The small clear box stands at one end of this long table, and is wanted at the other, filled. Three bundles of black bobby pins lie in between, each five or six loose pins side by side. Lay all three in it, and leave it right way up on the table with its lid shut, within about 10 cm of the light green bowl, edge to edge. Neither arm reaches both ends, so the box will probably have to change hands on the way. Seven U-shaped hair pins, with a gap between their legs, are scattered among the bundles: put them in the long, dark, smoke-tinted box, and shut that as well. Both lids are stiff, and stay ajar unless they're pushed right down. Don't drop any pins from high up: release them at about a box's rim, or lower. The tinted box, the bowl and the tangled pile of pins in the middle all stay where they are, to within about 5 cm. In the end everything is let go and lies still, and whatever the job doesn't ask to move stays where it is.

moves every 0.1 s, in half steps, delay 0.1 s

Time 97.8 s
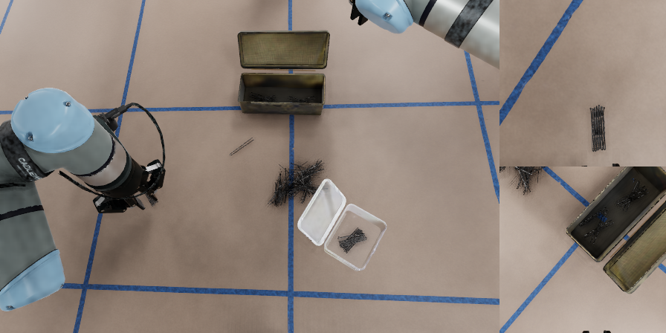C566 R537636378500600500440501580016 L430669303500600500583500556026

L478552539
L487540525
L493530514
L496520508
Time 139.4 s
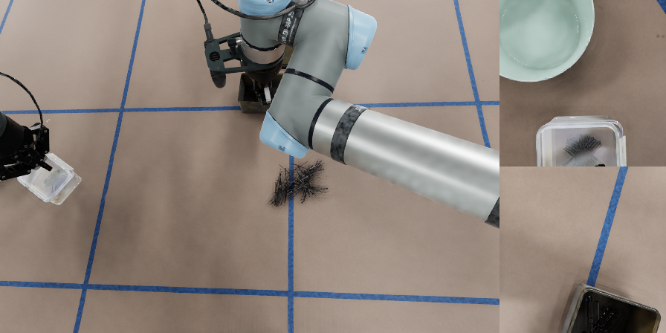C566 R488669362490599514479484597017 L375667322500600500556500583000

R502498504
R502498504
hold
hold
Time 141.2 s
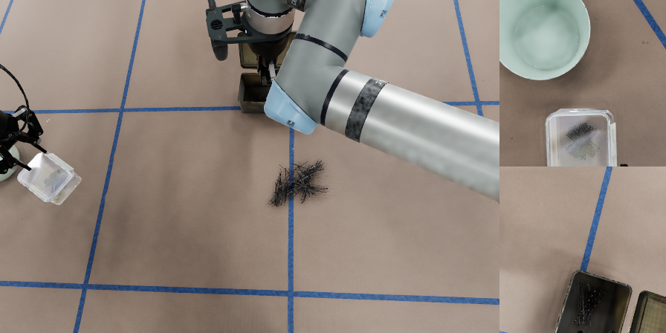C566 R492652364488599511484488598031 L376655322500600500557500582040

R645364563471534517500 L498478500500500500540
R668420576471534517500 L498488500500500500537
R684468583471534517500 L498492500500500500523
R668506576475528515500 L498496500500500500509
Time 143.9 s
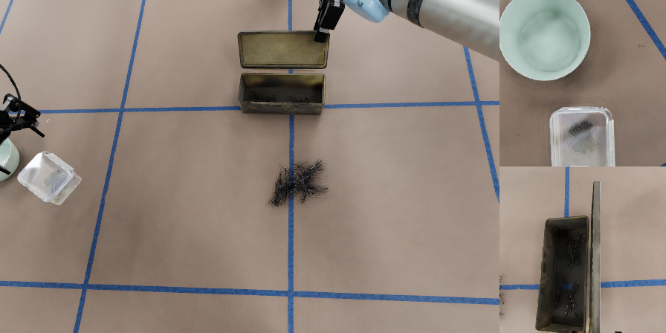C566 R519648379474593473508530595036 L375651322500600500557500582087

R490512492498500500464
R492506494500500500464
R494502496
R494500498500500500474
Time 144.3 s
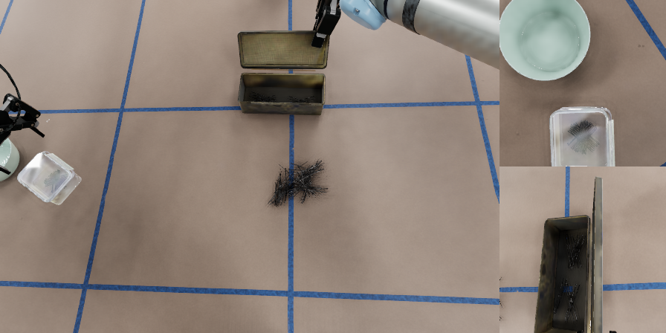C566 R518651379474592472508531595019 L375651322500600500557500582087

R496500498500500500490
R496500500500500500494
R500500500500500500494
R500500500500500500494
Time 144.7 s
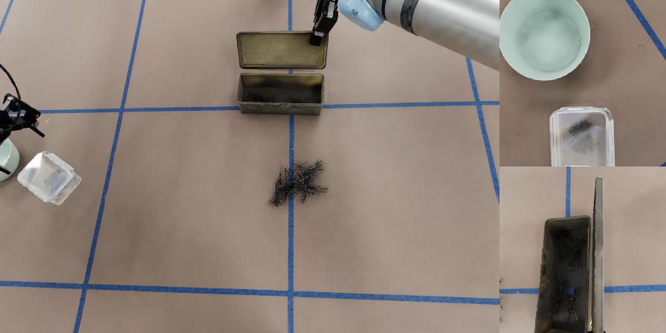C566 R517651378474592472508531595007 L375651322500600500557500582087

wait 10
R502498496508500500494
R502494492516500499494
R499490484532500498494
R497486476546500496494
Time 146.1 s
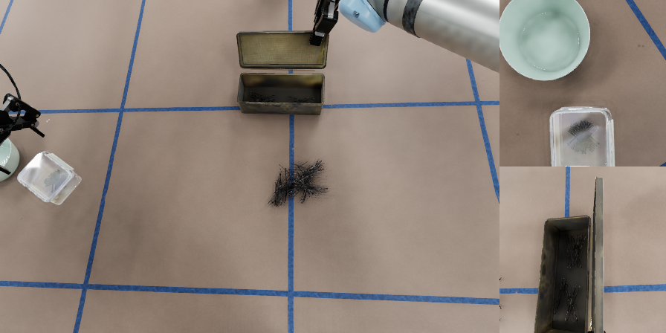C566 R517650378474593475508528596007 L375651322500600500557500582087

R497486470556500495494
R496488464564500495494
R496490462566500495494
R494492462568500497494
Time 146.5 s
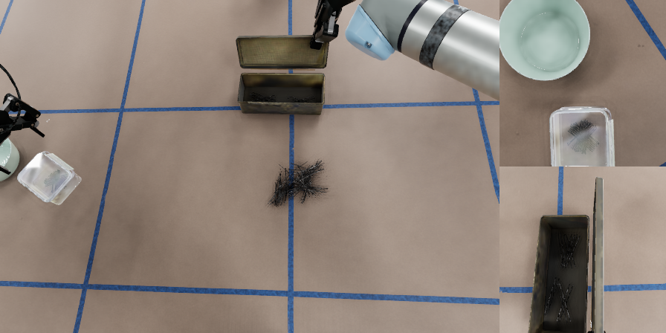C566 R517649375476597495508507599007 L375651322500600500557500582087

R494494462568500497494
R494498462568500497494
R494500462570500497494
R494502462570500497494
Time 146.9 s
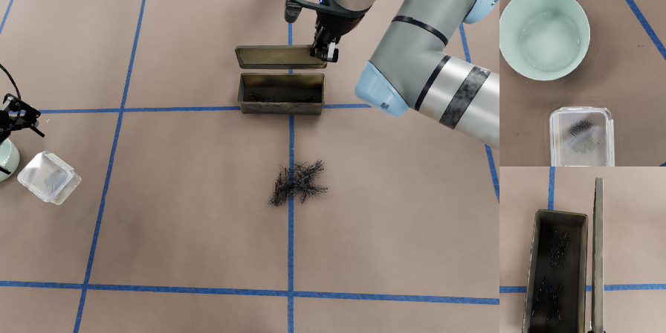C566 R517650370478595522508479597007 L375651322500600500557500582087

R494506464570500495494
R494508464568500495494
R494512466568500495494
R496516466568500495494
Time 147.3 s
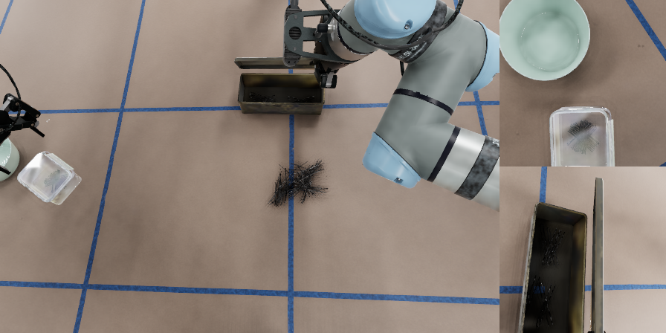C566 R516651366480585548507452587007 L375651322500600500557500582087

R497516470560500497494
R497516474552500497494
R497512480536500498494
R497508488524500499494
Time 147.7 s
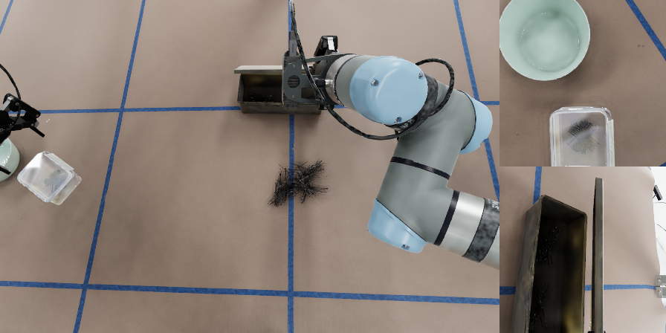C566 R516653363482571568505431572007 L375651322500600500557500582087

R500506494514500499520
R500504496506500500520
R500502498502500500520
R500502500502500500520
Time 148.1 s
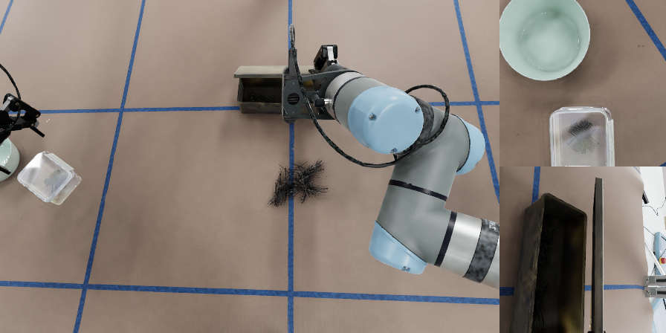C566 R516653362482565574505426567009 L375651322500600500557500582087

R500502500500500500514
hold
hold
hold
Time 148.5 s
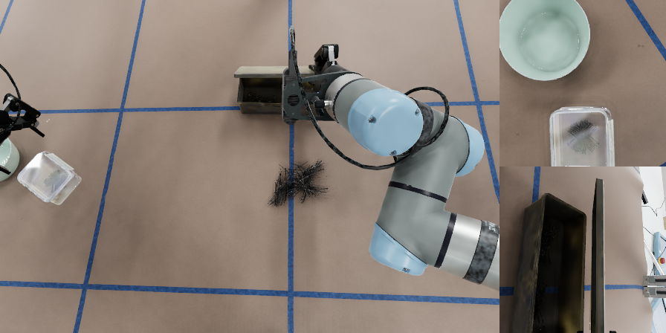C566 R516654362482565574505426567026 L375651322500600500557500582087

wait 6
R497478482
R496460460
R496442460484504499500
R498434462466508496500
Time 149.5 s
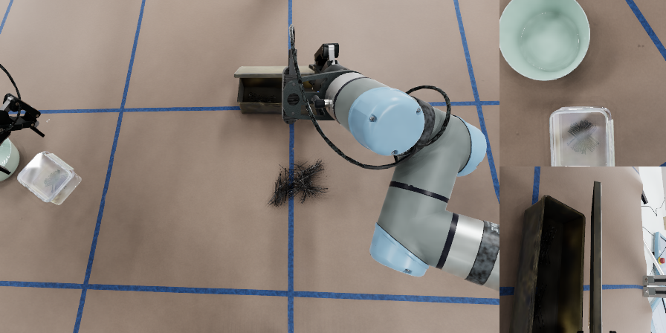C566 R516651360482565574505426567026 L375651322500600500557500582087

R492436490433514491474
R489438521407520486474
R458468542393522485474
R431496555385524484490
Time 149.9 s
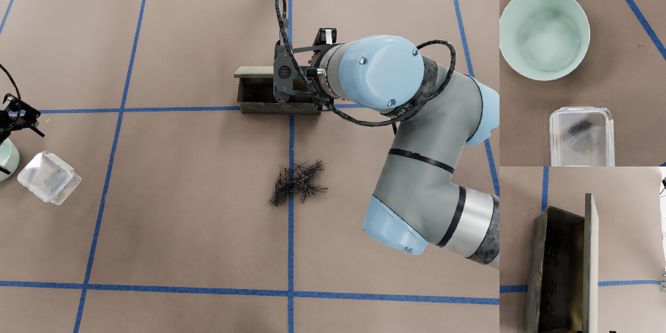C566 R515645359488581557506443582021 L375651322500600500557500582087

R414524552391524485484
R402536547397524485500
R420546512425518490500
R443552479452512494500
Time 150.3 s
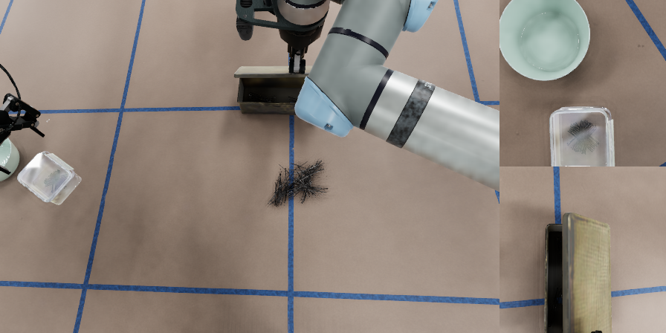C566 R506648365498599516512484598000 L375651322500600500557500582087

R464560458474506497500
R480570449488502499500
R486568453494500500500
R490562460
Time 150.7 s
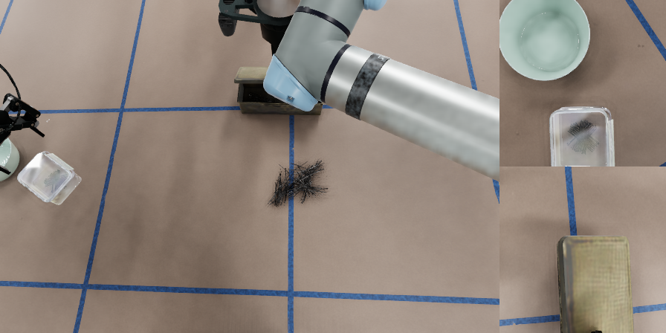C566 R500654362500600501516499599000 L375651322500600500557500582087

R497554474
R499542482
R499532488
R502524492
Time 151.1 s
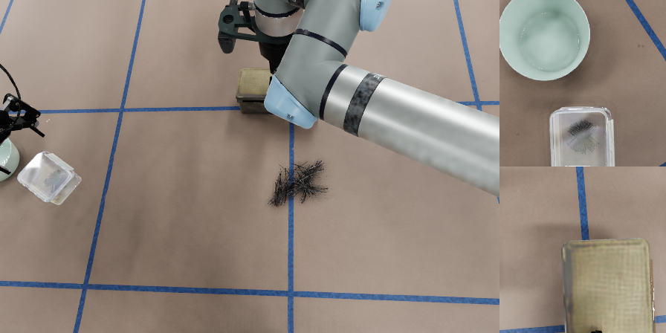C566 R500660359500600500516500599000 L375651322500600500557500582087

R502516494
R502512496
R502510496
R500508496
